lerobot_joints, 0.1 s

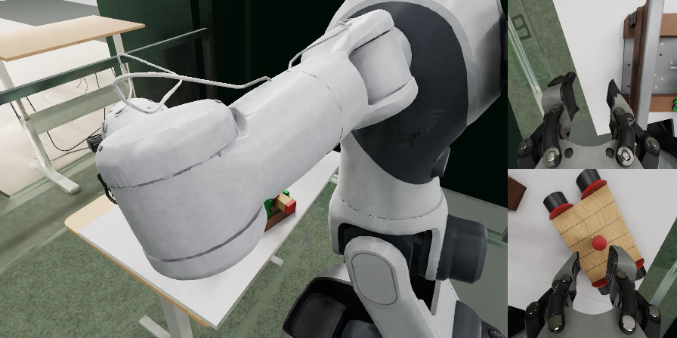R joints -61 -24 37 -114 -27 24 43, 388 -255 96, 46 18 -87, 34 -94 -1, 36. L joints 25 -4 -12 -118 6 16 -40, 408 350 217, 48 -12 -87, -26 -97 0, 39. Camera -114 660 698, 44 -67 -60, -83 -55 0
{"right_j1.pos": -61.0, "right_j2.pos": -23.5, "right_j3.pos": 37.3, "right_j4.pos": -114.1, "right_j5.pos": -27.1, "right_j6.pos": 24.2, "right_j7.pos": 42.9, "right_grip.pos": 30, "left_j1.pos": 25.3, "left_j2.pos": -4.4, "left_j3.pos": -12.5, "left_j4.pos": -117.6, "left_j5.pos": 5.7, "left_j6.pos": 16.5, "left_j7.pos": -40.1, "left_grip.pos": 32}

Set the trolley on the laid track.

{"right_j1.pos": -59.5, "right_j2.pos": -21.4, "right_j3.pos": 37.2, "right_j4.pos": -111.6, "right_j5.pos": -27.5, "right_j6.pos": 13.1, "right_j7.pos": 42.5, "right_grip.pos": 31, "left_j1.pos": 25.3, "left_j2.pos": -4.4, "left_j3.pos": -12.5, "left_j4.pos": -117.6, "left_j5.pos": 5.7, "left_j6.pos": 16.5, "left_j7.pos": -40.1, "left_grip.pos": 33}
